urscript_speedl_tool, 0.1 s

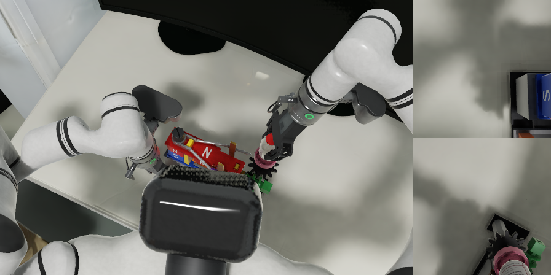R 121 760 340, -26 97 -1, 5 0 -100, 35. L -107 899 338, 6 99 12, 89 0 -46, 28. Camera 981, 0 91 42, 100 0 0

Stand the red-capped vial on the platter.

speedl(in_tool([-0.001, -0.006, -0.006, 0.00, 0.00, 0.00]), a=5) # right
rq_move(255) # right
speedl(in_tool([0.000, 0.000, 0.000, 0.00, 0.00, 0.00]), a=5) # left
rq_move(138) # left
